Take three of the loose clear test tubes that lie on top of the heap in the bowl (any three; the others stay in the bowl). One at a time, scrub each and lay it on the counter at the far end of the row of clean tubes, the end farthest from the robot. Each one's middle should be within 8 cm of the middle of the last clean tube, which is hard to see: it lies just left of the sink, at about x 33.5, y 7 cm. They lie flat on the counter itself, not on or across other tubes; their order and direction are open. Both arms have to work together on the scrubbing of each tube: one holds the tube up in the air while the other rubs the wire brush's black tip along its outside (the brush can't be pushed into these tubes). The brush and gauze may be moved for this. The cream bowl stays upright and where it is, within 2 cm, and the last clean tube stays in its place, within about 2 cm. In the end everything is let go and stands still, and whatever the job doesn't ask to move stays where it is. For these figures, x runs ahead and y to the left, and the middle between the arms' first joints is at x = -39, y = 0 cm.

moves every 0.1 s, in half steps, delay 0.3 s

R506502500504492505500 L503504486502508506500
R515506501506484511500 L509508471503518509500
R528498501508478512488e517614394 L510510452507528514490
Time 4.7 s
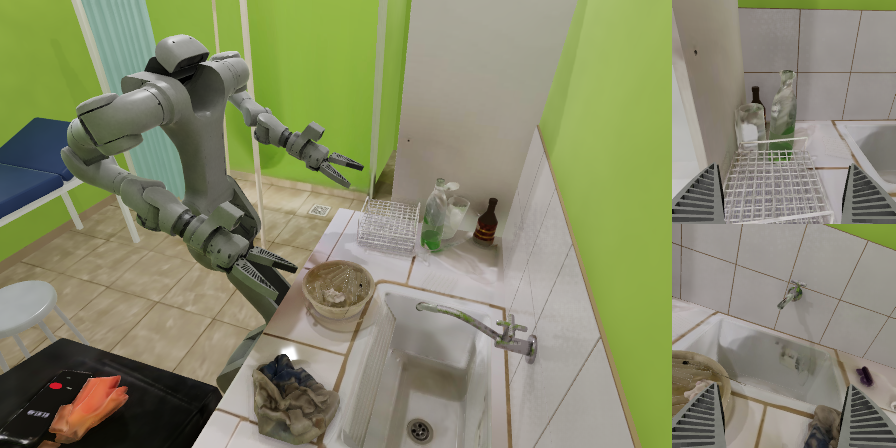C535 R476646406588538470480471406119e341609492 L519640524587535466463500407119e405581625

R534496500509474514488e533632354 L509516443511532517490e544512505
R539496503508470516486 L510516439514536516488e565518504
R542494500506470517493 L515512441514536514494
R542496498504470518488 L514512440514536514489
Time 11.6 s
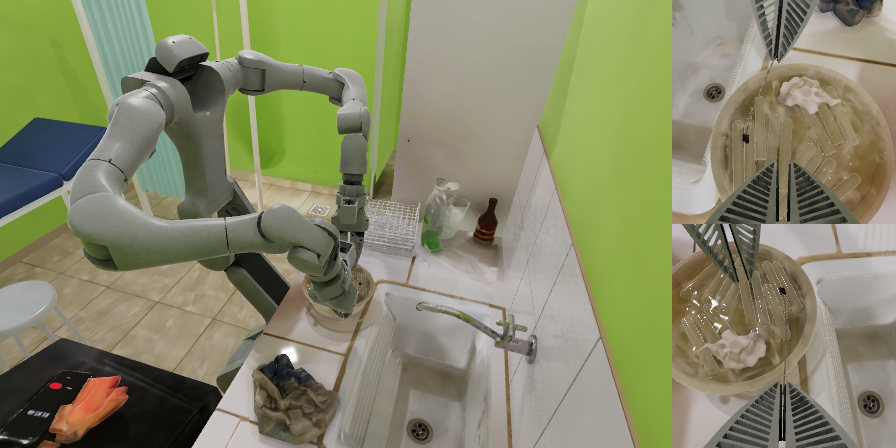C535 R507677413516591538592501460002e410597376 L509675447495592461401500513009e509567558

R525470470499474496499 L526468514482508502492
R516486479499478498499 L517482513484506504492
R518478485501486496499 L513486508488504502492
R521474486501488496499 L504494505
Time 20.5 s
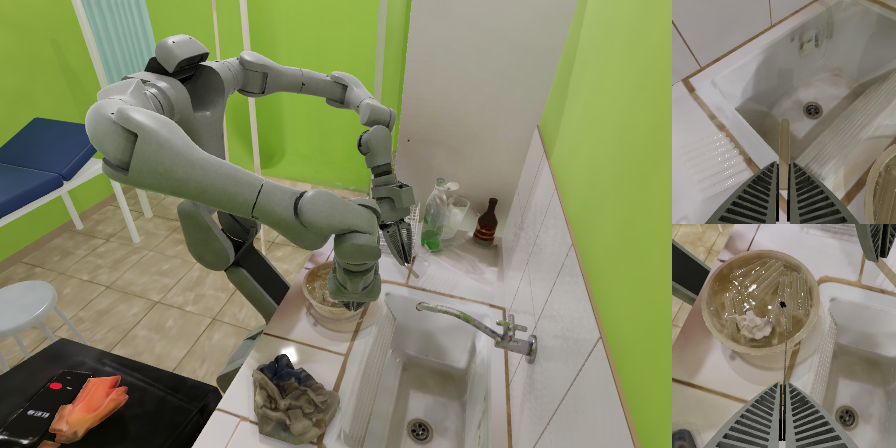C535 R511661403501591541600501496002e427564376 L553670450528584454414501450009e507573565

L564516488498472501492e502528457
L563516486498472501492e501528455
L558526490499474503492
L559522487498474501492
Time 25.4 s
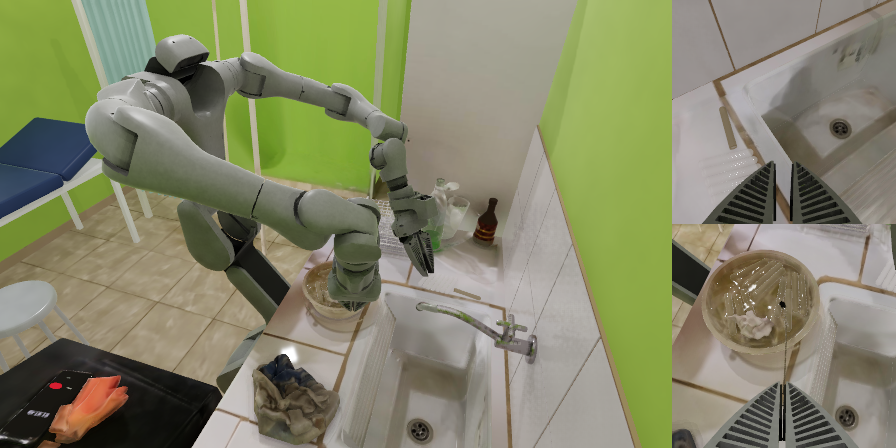C535 R511661403501591541600501496002e427564376 L563674446532584455419500442015e508579558

L429486509502534499500
L431488510502534499500
L431490508502534499500
L431492508502532499500
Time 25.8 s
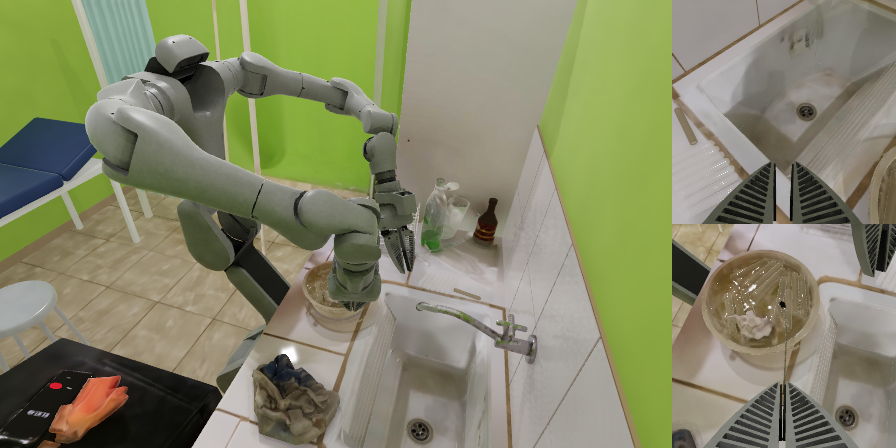C535 R511661403501591541600501496002e427564376 L548673447520584449407500463015e507577565

L430494506500532500500
L432494505500532500500
L462494501499520498500
L468494499497518499500e497502510
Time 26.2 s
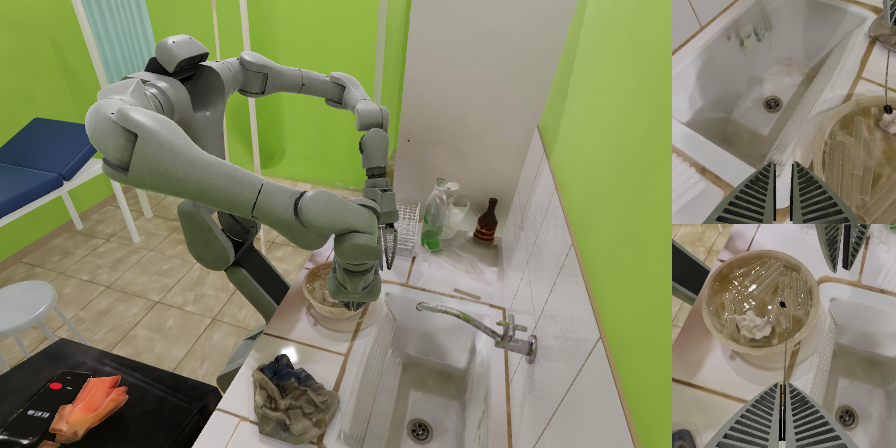C535 R511661403501591541600501496002e427564376 L533672448508584447401500486015e506573569

L460498500498520501500e496504508
L454502502501518502500
L473502501500512500500
L480498499499510498500
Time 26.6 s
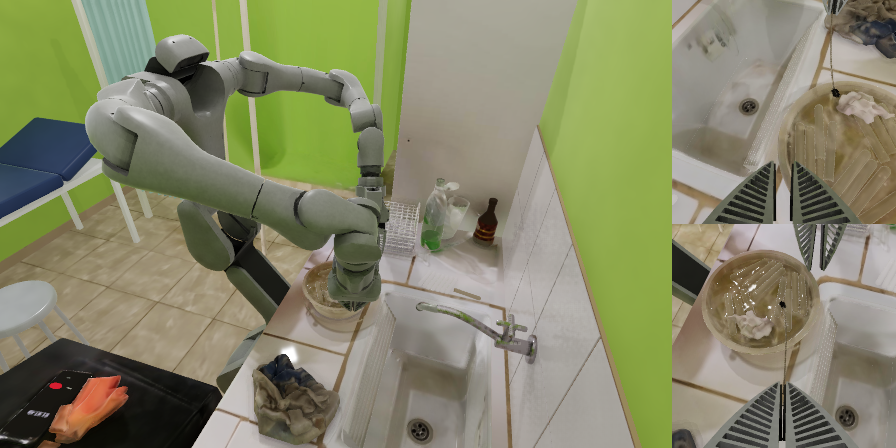C535 R511661403501591541600501496002e427564376 L523672448498584446400500504015e506572571

L479498501499510498500
L479498501500510500500
L483498500500508500500
L489496498500506500500
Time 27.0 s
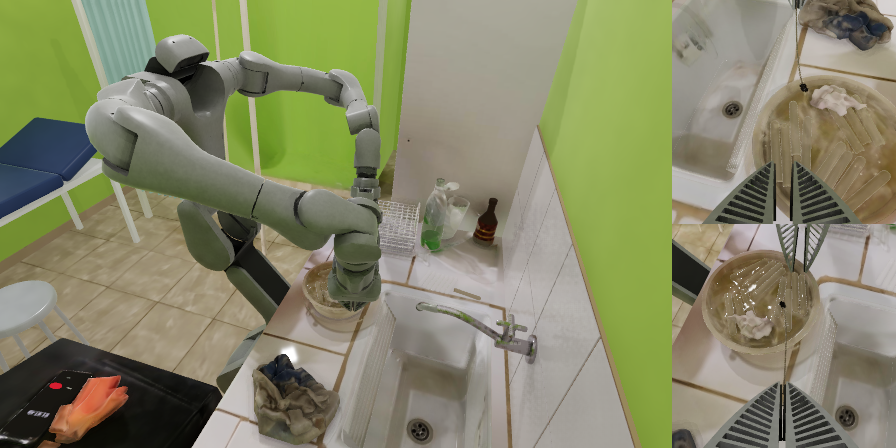C535 R511661403501591541600501496002e427564376 L518673449495584446401500511015e506572571

L487498498500506500500
L489498500497506499500
L489498498498506501500
L489498500500506500500
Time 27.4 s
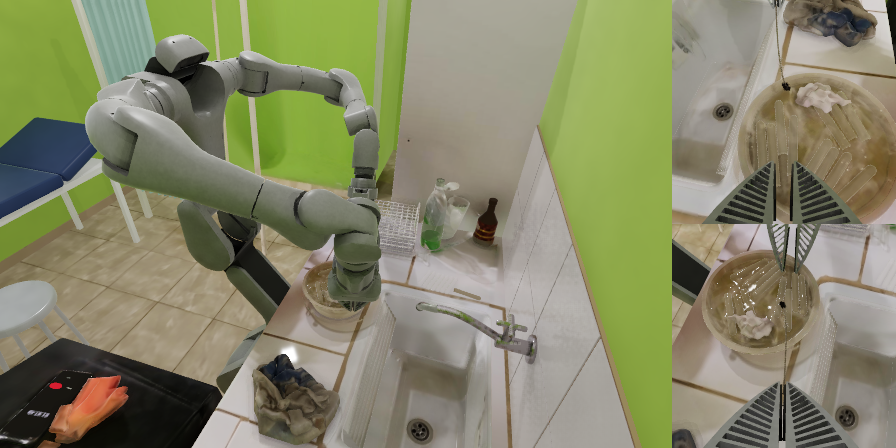C535 R511661403501591541600501496002e427564376 L515673449492584447401500516015e506572571

L494498500
L497496499
hold
hold
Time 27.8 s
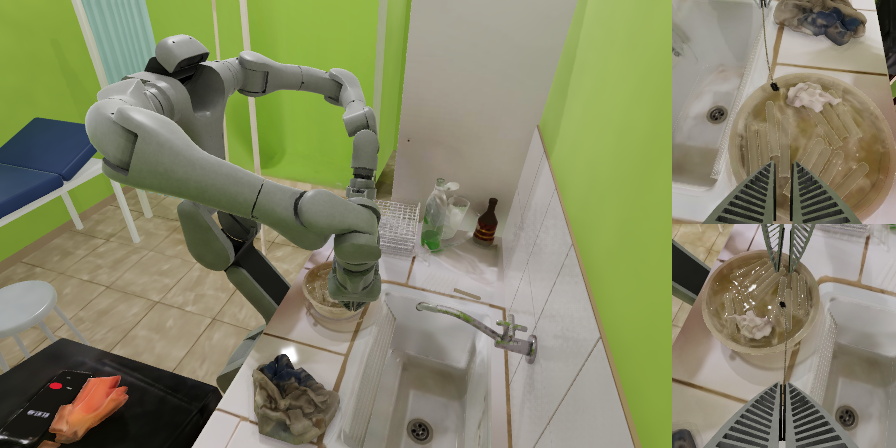C535 R511661403501591541600501496002e427564376 L513673449490584447402500520015e506572571

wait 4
L500508489
L501518478
L502524482
L502522493
L502518499
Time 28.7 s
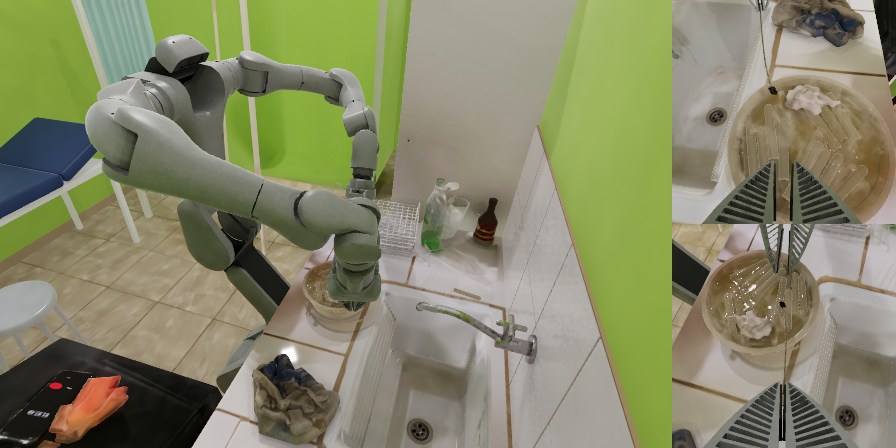C535 R511661403501591541600501496002e427564376 L513674447490584447402501520015e506572570

L502514499
L502512499
L504512499
L504512501
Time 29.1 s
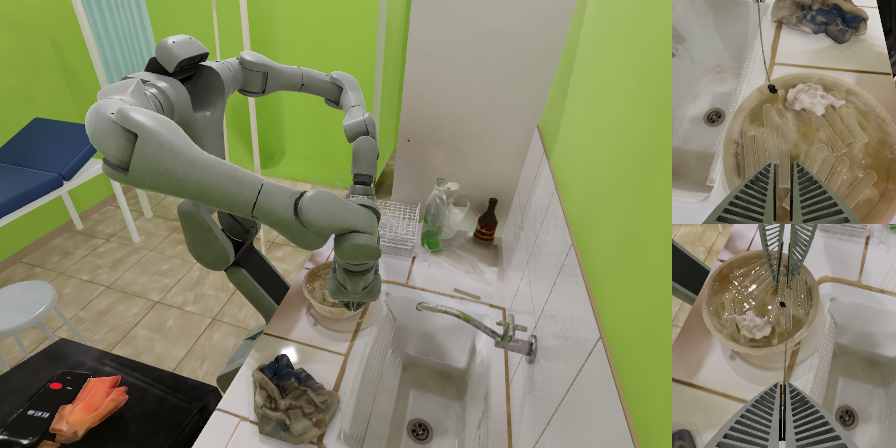C535 R511661403501591541600501496002e427564376 L512677446489584447402500520015e506574568

L503512501
L501512502
L501512504
L501510504500500500486
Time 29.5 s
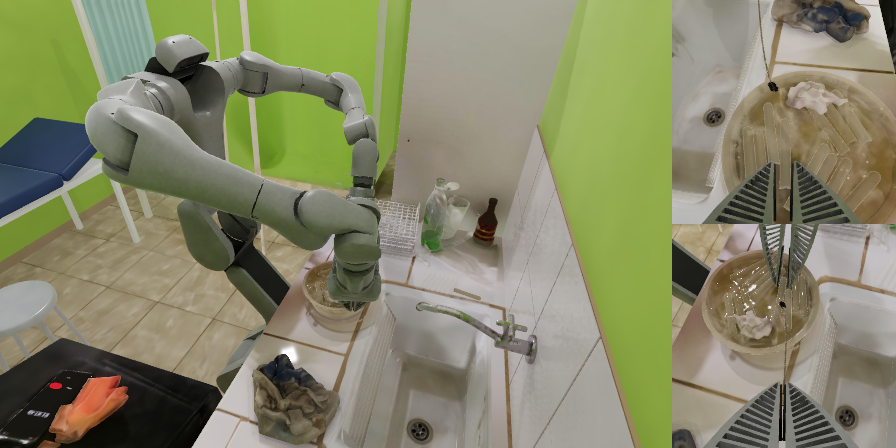C535 R511661403501591541600501496002e427564376 L513678446489584447402501520014e506575568

L501508504502500499486
L501506504503500501491
L502508506503498501491
L503508508503498501491
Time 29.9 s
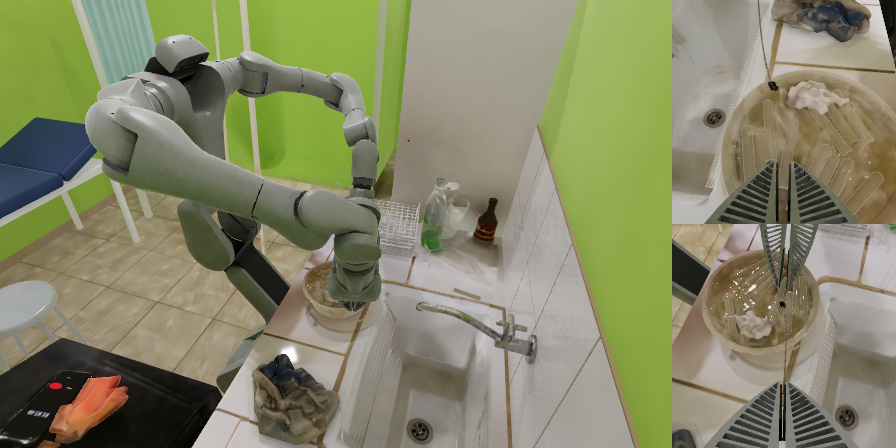C535 R511661403501591541600501496002e427564376 L513679445490584446402501521010e506575568

L502488506
L502470506
L503450509
L505440513
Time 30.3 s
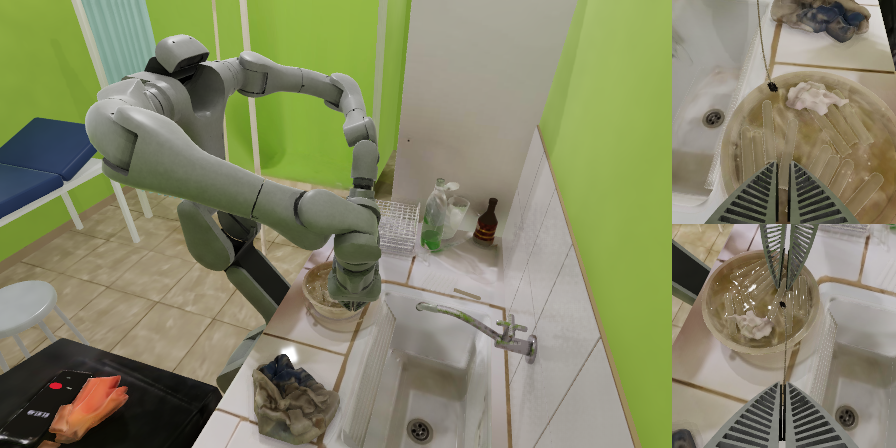C535 R511661403501591541600501496002e427564376 L512679446489584447402500521010e506574568

L507438525499502498491
L508440535e487476541
L507462525e490490527
L504490511
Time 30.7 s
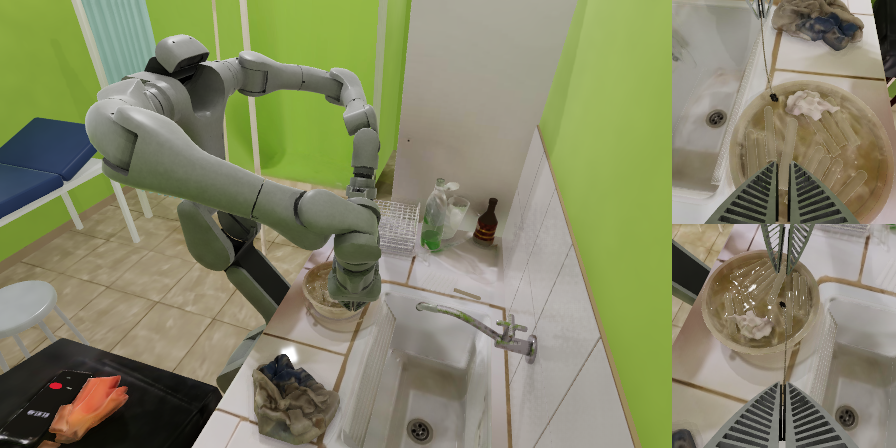C535 R511661403501591541600501496002e427564376 L513670448489584447402500521010e506570570

L499502504
hold
hold
R495484527
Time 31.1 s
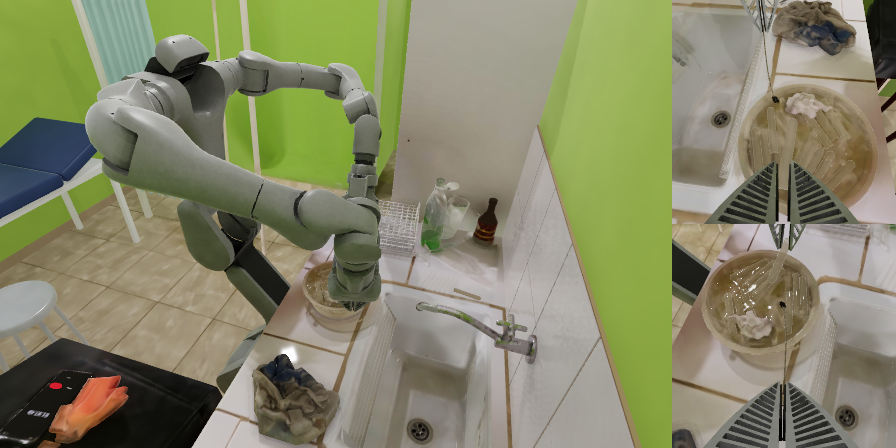C535 R511661403501591541600501496002e427563376 L513664451489584447402501521010e505568574

R489468553
R488476555
R491494546
R498504541
R509504542
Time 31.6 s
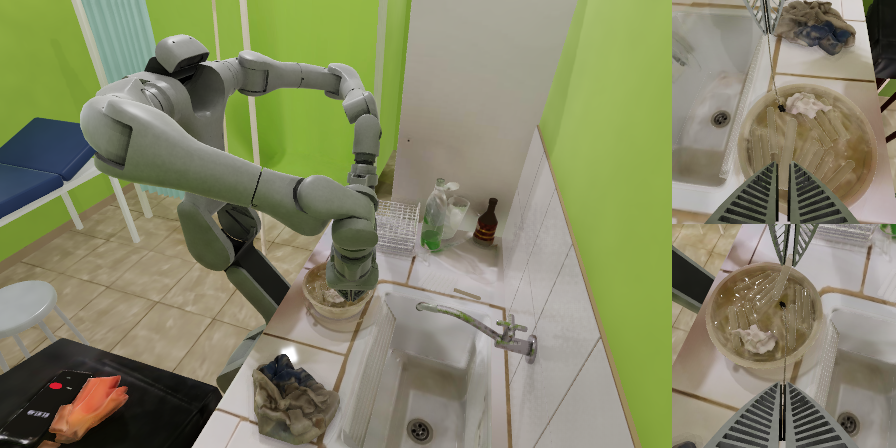C535 R510658409501591541600501496002e426561375 L514664451489584447402501521010e505568574

R512504540
R515504541e523484511
R501508508e506490504
R489506474
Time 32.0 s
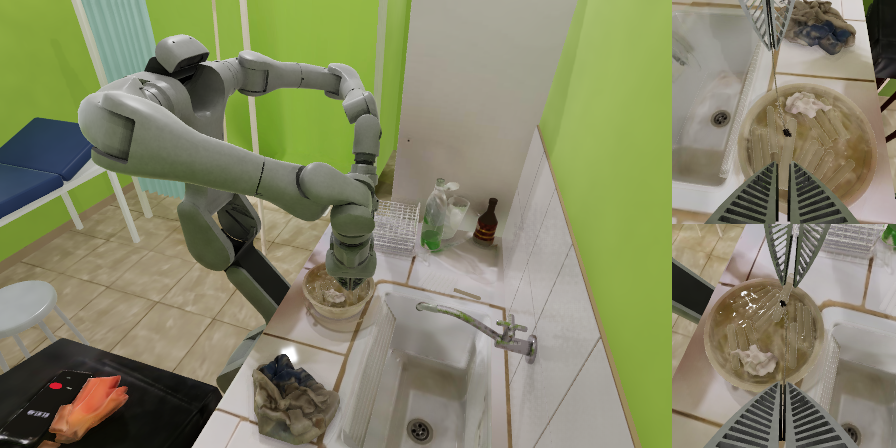C535 R511658418501591541600500496002e426559375 L514664451489584447402501521010e505568574

R483506457
R479506454
R491504480
R502504506
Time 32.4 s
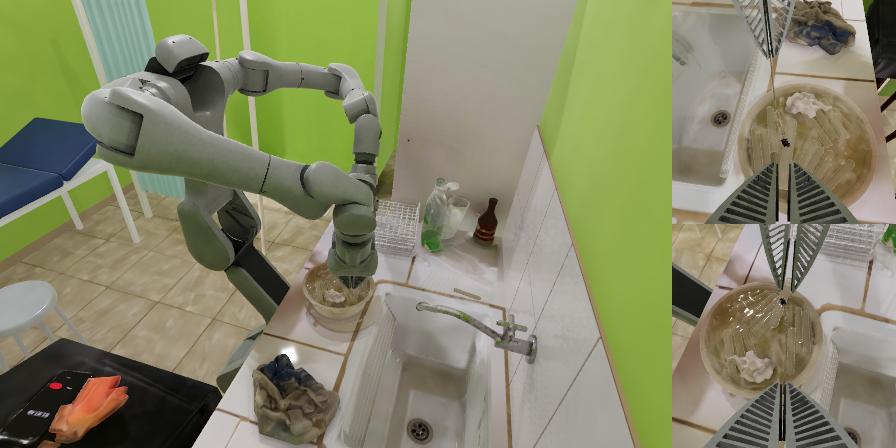C535 R510659417501591541600501496002e427558376 L513664451489584447402501521010e505568574

R510504528
R515504541
R511506536
R506508528
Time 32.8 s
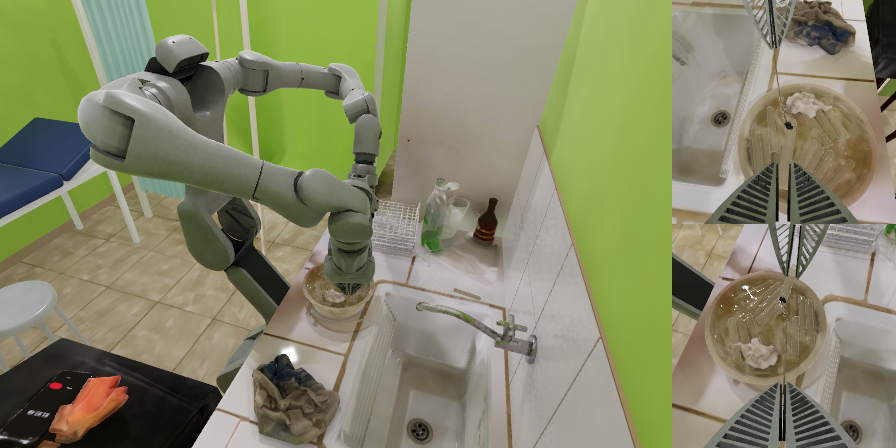C535 R510660414501591541600500496002e426558375 L513664451489584447402501521010e505568574

R496508499e501494502
R484510474e488496496
R481508458
R483504457
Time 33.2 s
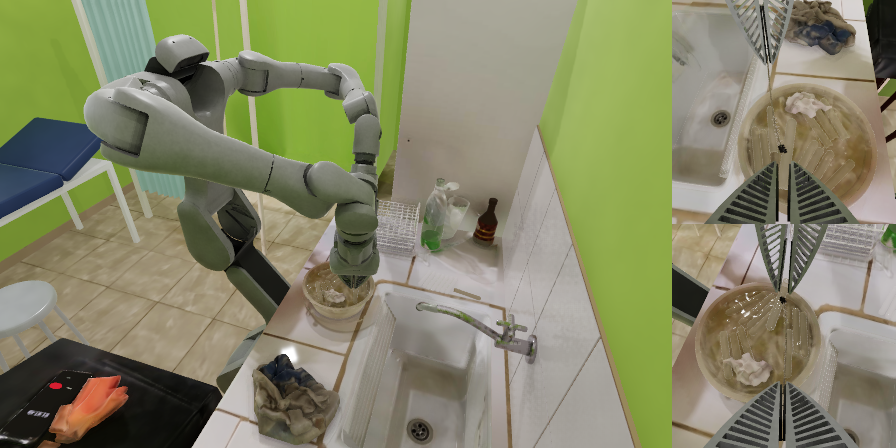C535 R512660420501591541600500496002e428558376 L513664451489584447402501521009e505568574

R491504482
R502504506
R510504528
R515504541
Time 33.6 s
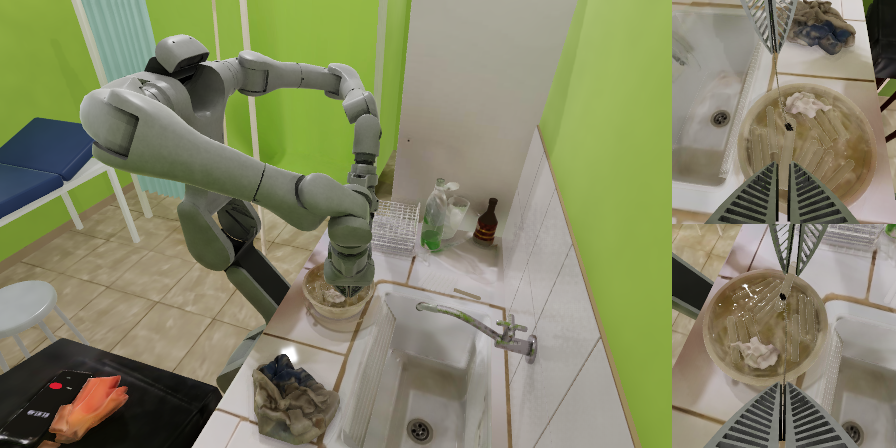C535 R509662413501591541600501496002e426558376 L513664451489584447402501521009e505568574

R512506538
R506508528
R496508499
R486510478
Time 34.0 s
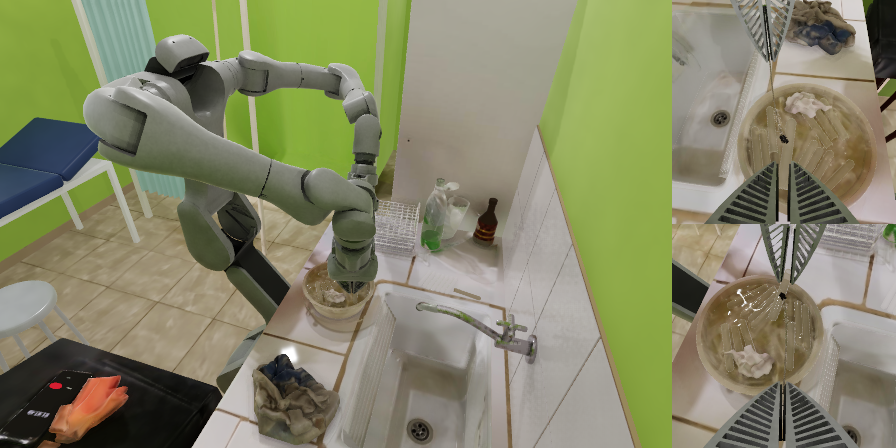C535 R512662419501591541600500496002e428557376 L513664451489584447402501521009e505568574

R478512461
R475514454
R479510452
R484508455
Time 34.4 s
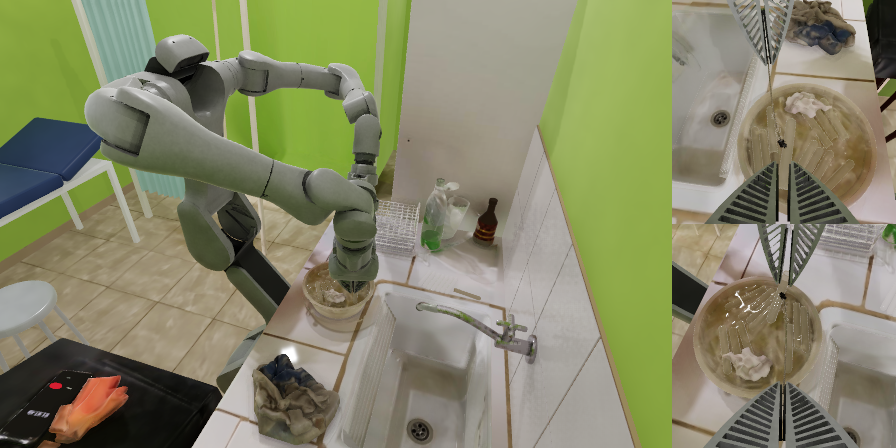C535 R511662417502591541600500496002e428558376 L513664451489584447402501521009e505568574

R489508464
R497512474
R501514480e513500506
R504512488e515496507
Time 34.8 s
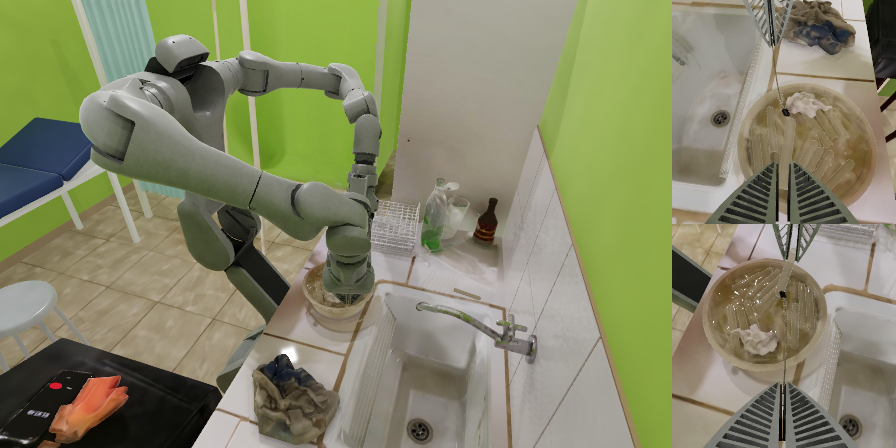C535 R509663407502591541600500496002e425559375 L513664451489584447402501521009e505568574

R509506490
R510502492
R502508495
R503506497
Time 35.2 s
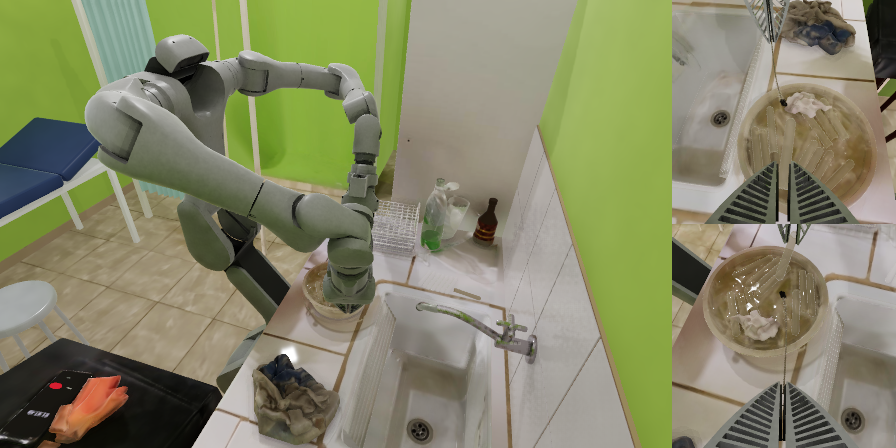C535 R509665404501591541600501496002e427560376 L513664451489584447402501521009e505568574

R503506497
R501508497
R498506501e508494504
R497504503e505492502
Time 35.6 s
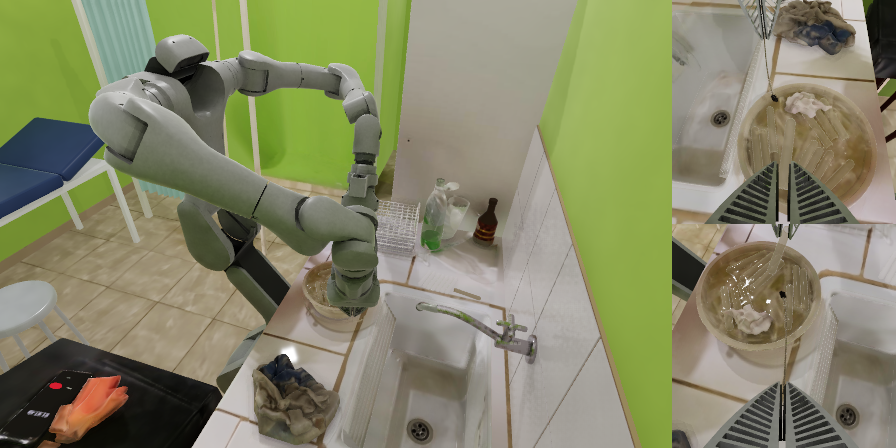C535 R511665402502592540600500496002e429561376 L513664451489584447402501521009e505568574

R503498503
R505496502
R503498503
hold
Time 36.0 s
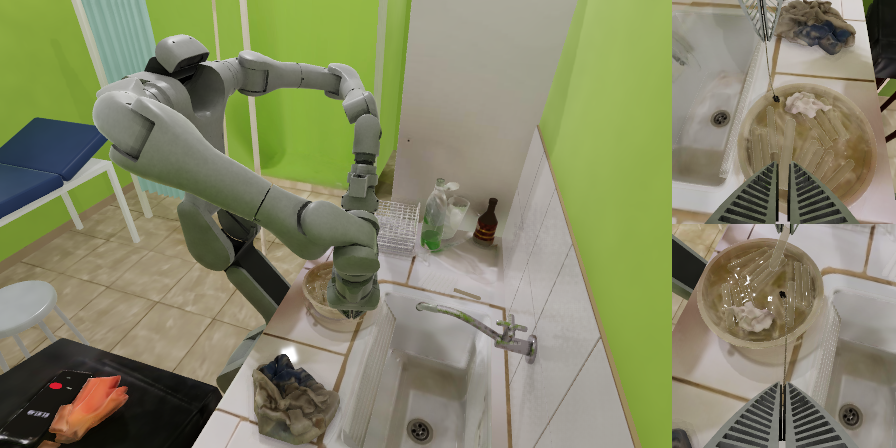C535 R511666402500591541600501496002e430561377 L513664451489584447402501521009e505568574

hold
hold
hold
hold
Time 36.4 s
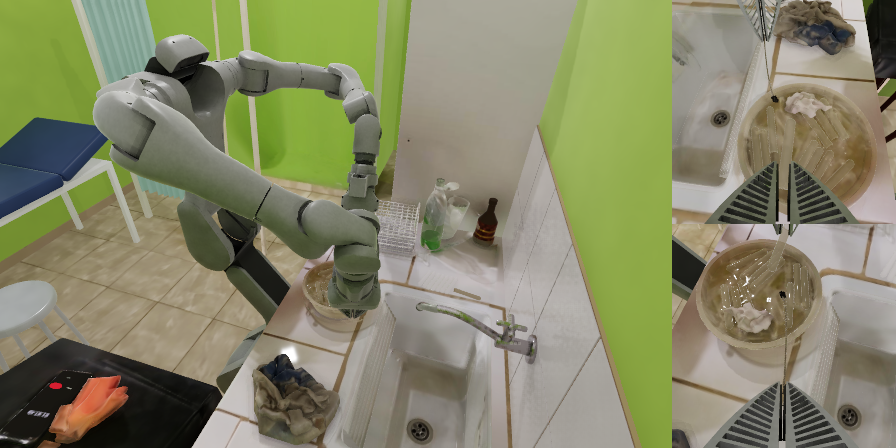C535 R511666402501591541600501496002e430560377 L513664451489584447402501521009e505568574

L515502499500490500492
L532502499500480500492
L544508503501470502492
L553510504501464504492
L555514506503462503492
L557516505503462501492
L557520505503462501492
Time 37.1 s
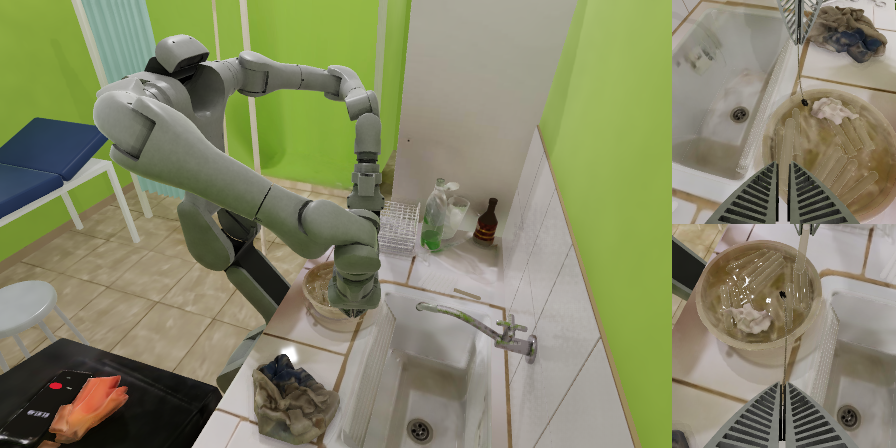C535 R511666402501591541600501496002e430560377 L522663450499583445400502505009e504570575

L560522506501462504492
L559522504501464504492
L562522501501466502492
L561522497501468502492
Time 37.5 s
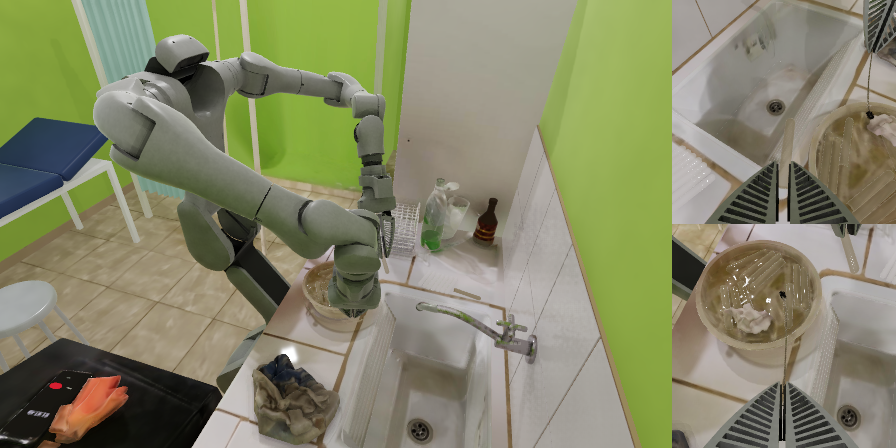C535 R511666402501591541600501496002e430560377 L536664451514584447403501477009e505575573

L562520495499470503492e507508472
L564520494498472501492e506506470
L567518497500472500492
L564518496500472500492
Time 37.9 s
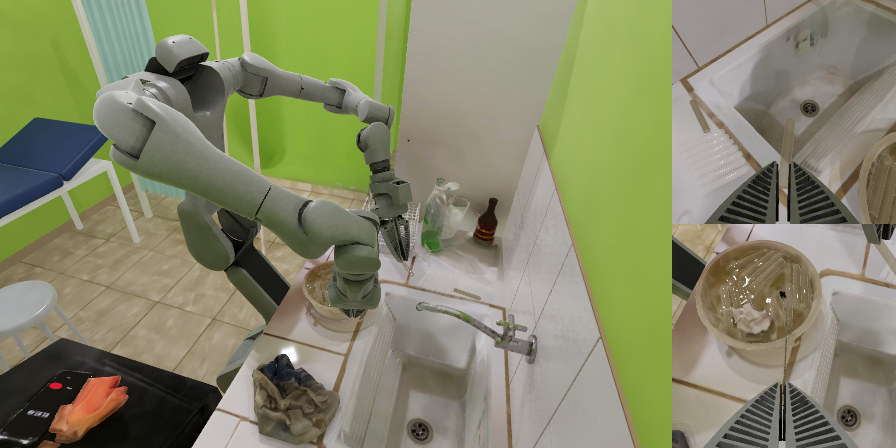C535 R511666402501591541600501496002e430560377 L549668452525584452411501454009e505579569

L562522495498472501492
L561524493499472503492
L562524495499472503492
L561520493498472501492
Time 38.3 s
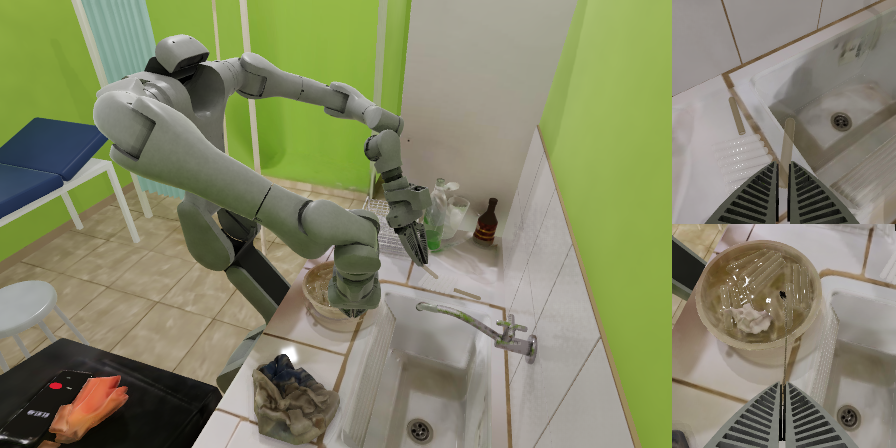C535 R511666402501591541600501496002e430560377 L564672452535584458422501437009e507580562

L563520492498472501492
L563520492498472501492
L563518492500472500492
L537510491500484500492
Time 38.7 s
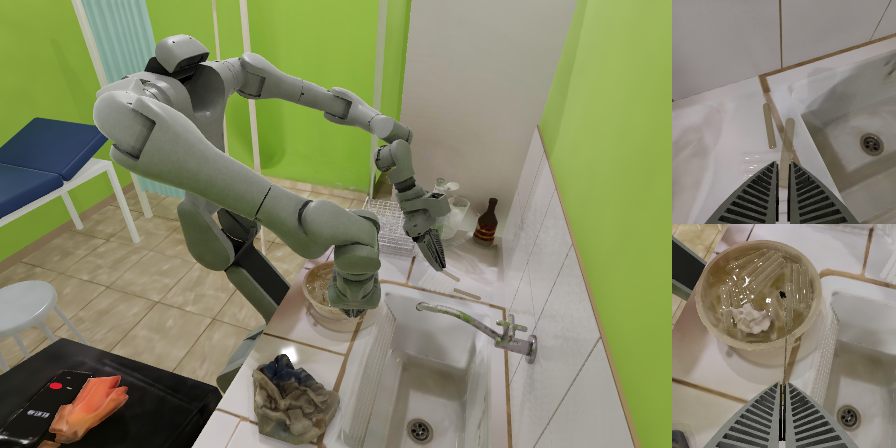C535 R511666402501591541600501496002e430560377 L578676453542584466436501423009e507582554

L529514492500488500492e496508459
L535522496500486500492e493508458
L525530493499486503492
L511516490498492501492
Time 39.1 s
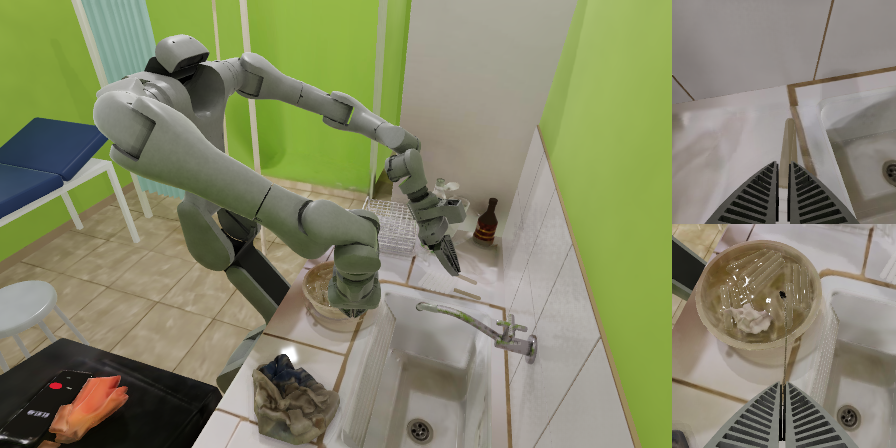C535 R511666402501591541600501496002e430560377 L590679453548584474450501413009e507583543

L504514492
L502520495
L499526498
L499520496
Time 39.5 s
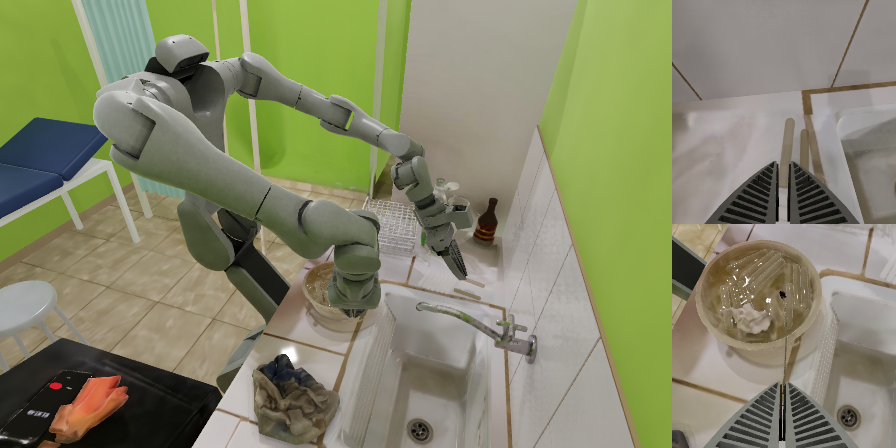C535 R511666402501591541600501496002e430560377 L593683452549584477456501410009e506584537

L499516496
L499514496
L499514496
L499514496
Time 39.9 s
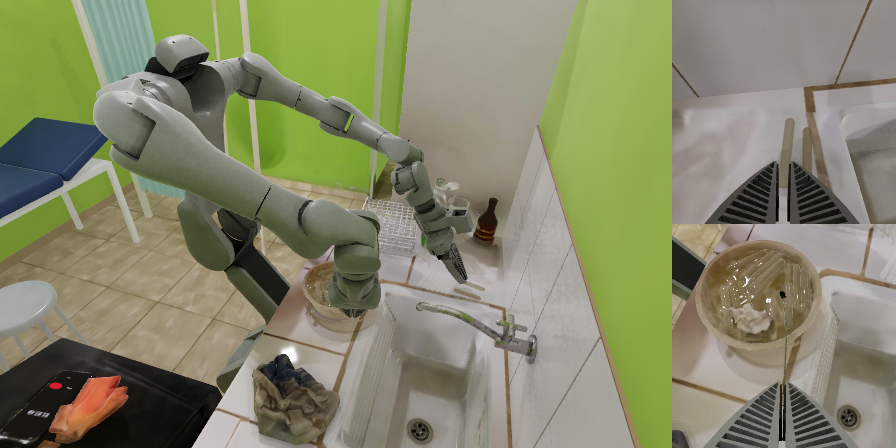C535 R511666402501591541600501496002e430560377 L594687452549584477456501410009e506585536

L499514496
L499510496
L497506497
L497504497
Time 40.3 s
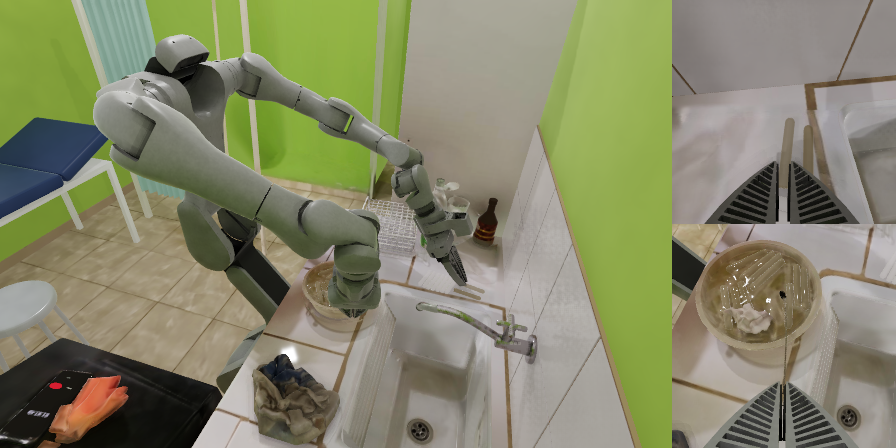C535 R511666402501591541600501496002e430560377 L594689452549584477456501410009e505585534

L497504497
hold
hold
hold
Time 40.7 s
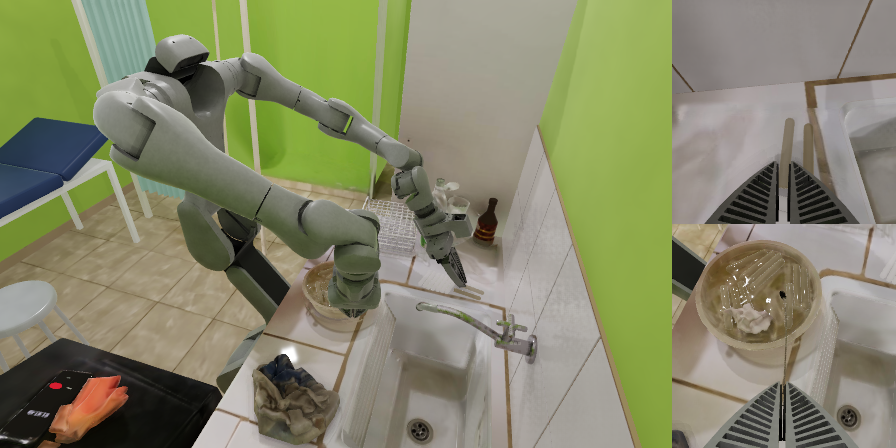C535 R511666402501591541600501496002e430560377 L594690452549584477456500410009e505585534

hold
hold
hold
hold
L500500500500498500514
L500500500500498500506
L500500500500500500505
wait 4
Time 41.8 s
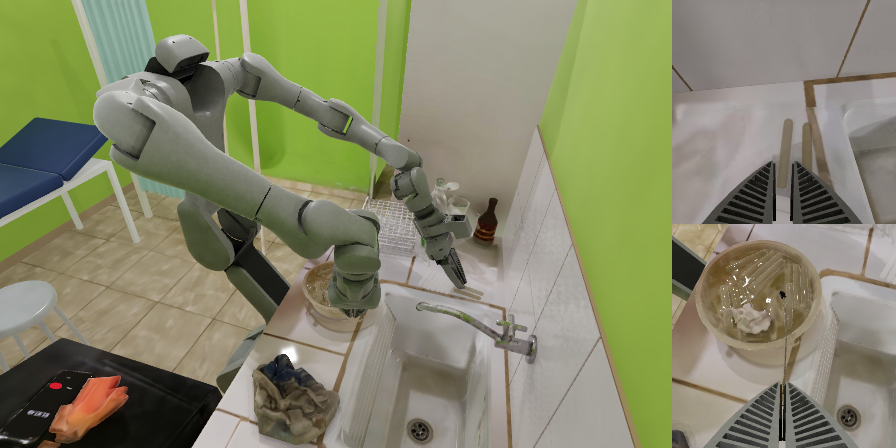C535 R511666402501591541600501496002e430560377 L594690452549584477456501410015e505586534

L500472500
L497446499
L479438495500510500500
L459446493500520500500
L445466494503526501500
L439484494503528501500
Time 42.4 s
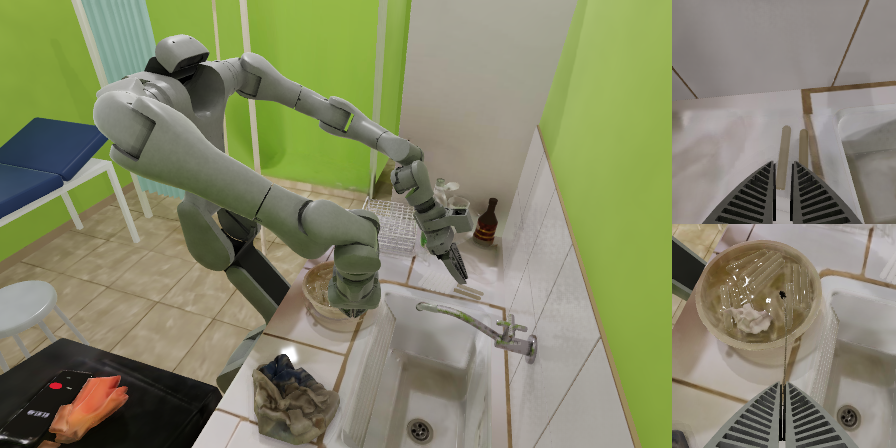C535 R511666402501591541600501496002e430560377 L593684451549584476456500410015e506584537

L433492490501528502500
L429496492500530500500
L429496492502530499500
L432494495503530501500
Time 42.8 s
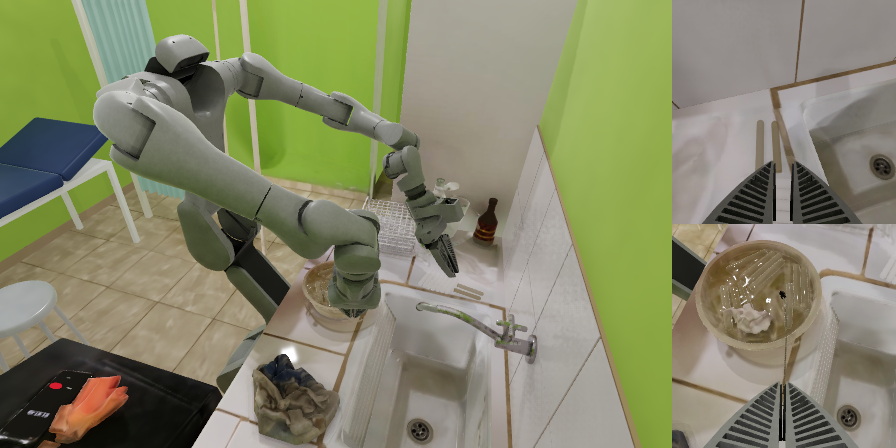C535 R511666402501591541600501496002e430560377 L582677448544584468441500419015e507583546

L433492492503530501500e497504529
L436490493502530499500e497502527
L428496490502530499500
L432494493502530499500
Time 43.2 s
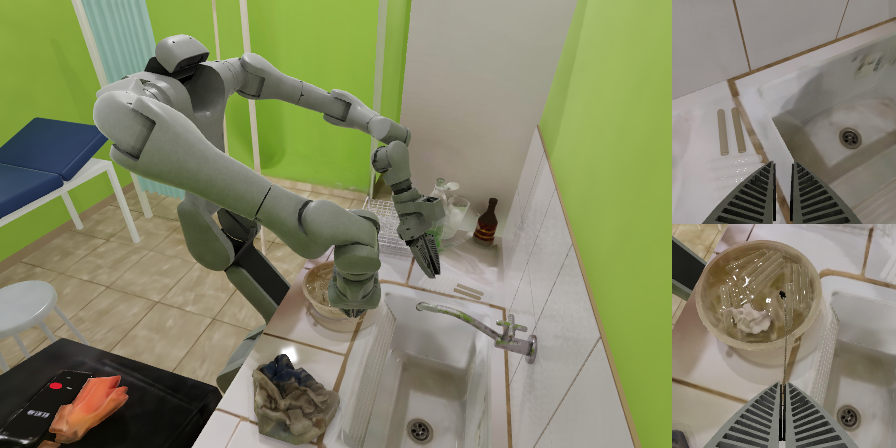C535 R511666402501591541600501496002e430560377 L569675445536584459425500433015e507583554

L435490491502530499500
L435490491502528499500
L435492489502528499500
L433494490502530499500
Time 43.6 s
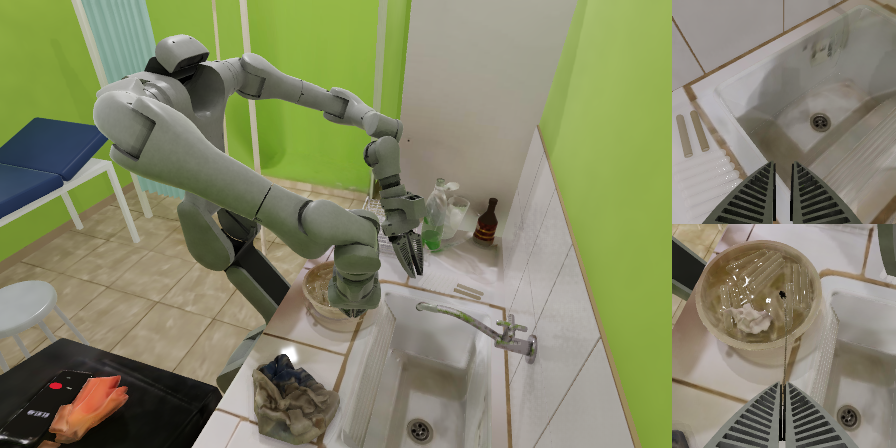C535 R511666402501591541600501496002e430560377 L555673442527584452413500451015e507583558

L435496491502530499500
L435496491502530499500
L435498489500530500500e504474501
L436500489500530500500e504474499
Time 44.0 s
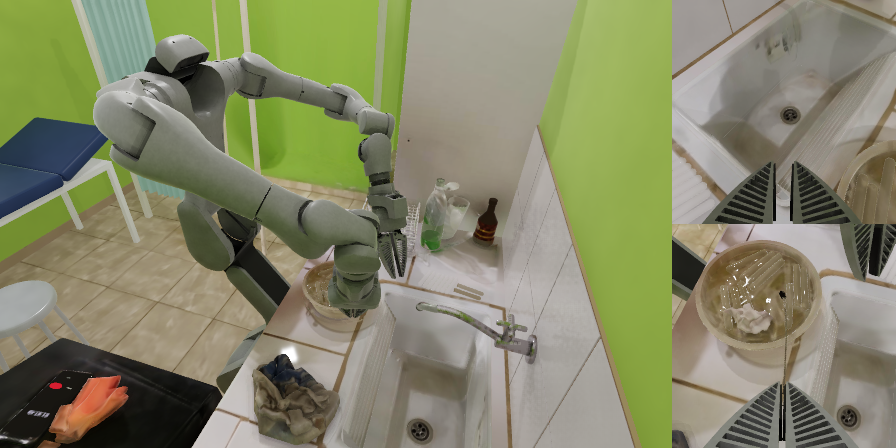C535 R511666402501591541600501496002e430560377 L541671439517584448405500469015e507580560

L469492490499516498500
L471494489499514498500
L462502490499518498500
L460502489499518498500
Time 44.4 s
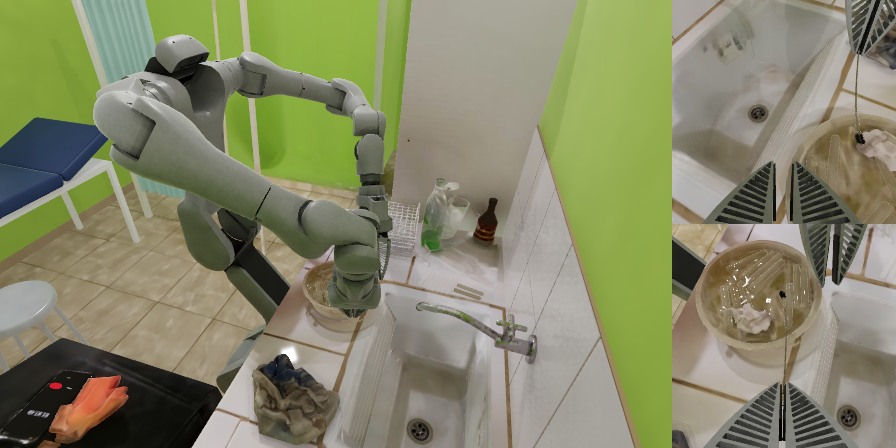C535 R511666402501591541600501496002e430560377 L528671437506584446401500489015e508576560

L476500492500510500500
L480500492500510500500
L480500492500510500500
L483500493500508500500
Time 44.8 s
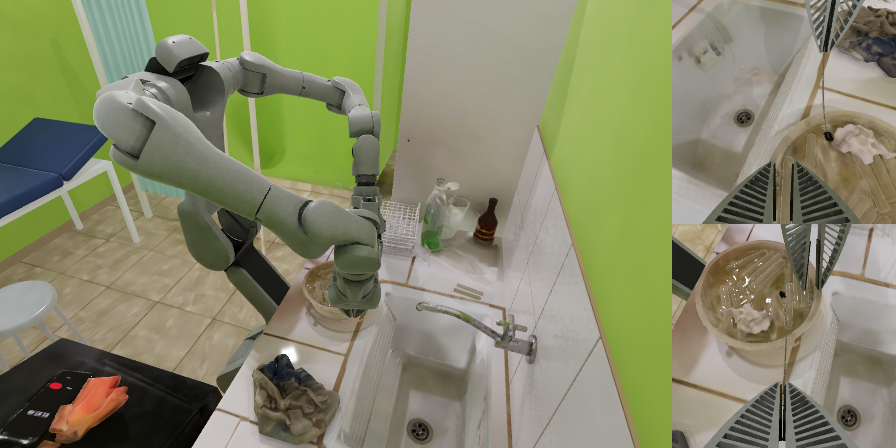C535 R511666402501591541600501496002e430560377 L522672436501584446400500499015e508575560

L483500495499508498500
L485500495499506498500
L488500496498506501500
L490500497
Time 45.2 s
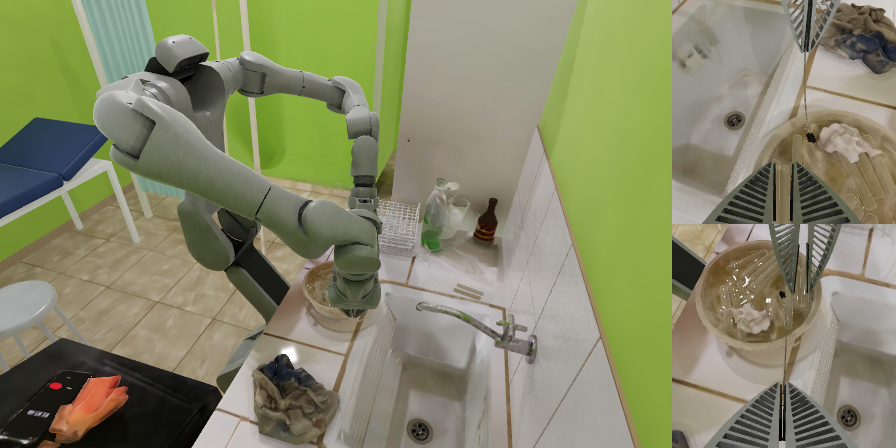C535 R511666402501591541600501496002e430560377 L518673435498584446400500505015e508575559

L490500497500504500500
L490500497499506498500
L492502496
L497500497
